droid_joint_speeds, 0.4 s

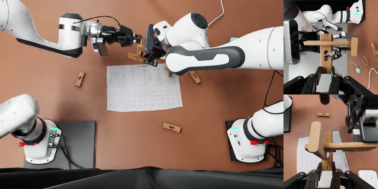R joints 13 0 46 -135 33 159 -52, 309 -5 249, 6 49 -87, 99 -13 0, 27. L joints 32 26 -68 -132 -96 121 -121, 377 28 314, -17 -99 0, -1 0 -100, 27. Camera -165 29 1102, 33 -1 -94, -1 -100 1

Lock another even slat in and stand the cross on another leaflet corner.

[0.00, -0.01, 0.00, 0.04, -0.04, -0.04, 0.04, 1.00, 0.00, 0.00, 0.00, 0.00, 0.00, 0.00, 0.00, 1.00]
